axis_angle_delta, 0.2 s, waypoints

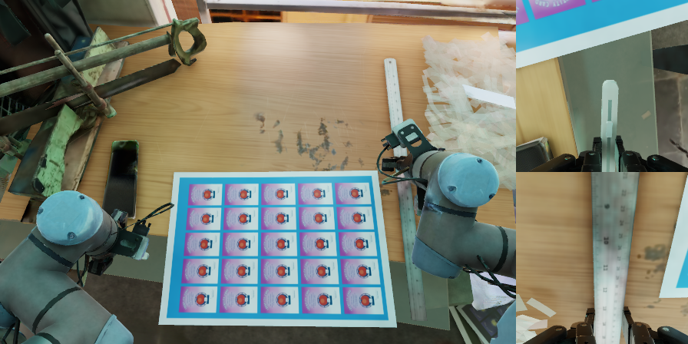R 568 -242 22, 49 3 -87, -7 100 0, 30. L 305 375 25, 3 21 -98, -99 17 1, 16. Camera 196 6 802, 37 10 -92, 12 -99 -6

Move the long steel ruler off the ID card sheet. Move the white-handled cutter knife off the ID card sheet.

right position: 0.0 0.0 -0.4; rotation: -0.66 -0.45 0.60 0.1; gripper: 0.0
left position: 0.0 0.1 -0.4; rotation: 0.31 -0.42 0.85 0.1; gripper: 0.0
